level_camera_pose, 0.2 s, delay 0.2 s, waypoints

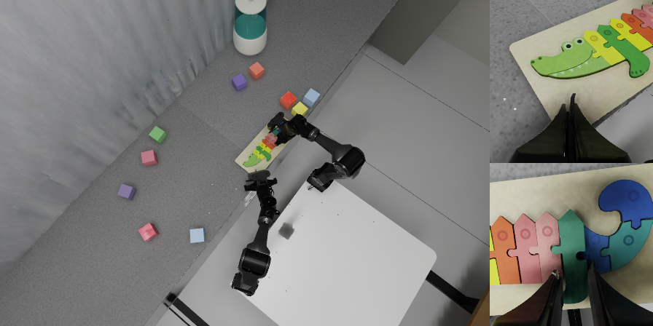R 174 1338 509, -17 97 17, 70 0 71, 22. L 52 1348 327, -23 63 74, 97 5 25, 0. Camera 1365, 0 96 27, 100 0 0
R543834377483597517570500571022 L513837332477563574597505525000

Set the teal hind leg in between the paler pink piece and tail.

R543835377484597517571500570012 L513837332476564573596506526000
